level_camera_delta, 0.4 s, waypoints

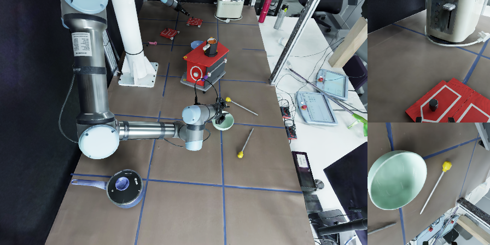R 237 820 650, 66 55 51, 0 -69 73, 31. L 45 949 1918, 69 64 35, 48 -3 -88, 34. Camera 1024, 1 82 57, 100 -1 0

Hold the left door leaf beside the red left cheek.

R500500500500500500499 L550545524500500500499
